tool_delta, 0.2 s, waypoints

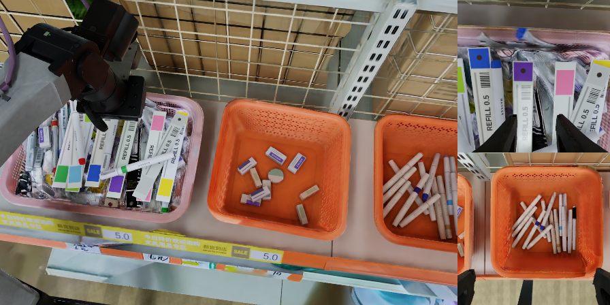R 365 505 172, 5 89 46, 99 1 -12, 90. L -180 633 339, 6 97 24, 99 -3 -9, 29. Camera 803, 0 93 37, 100 0 0

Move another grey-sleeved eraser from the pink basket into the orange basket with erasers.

R500500500 L495461494504500494499
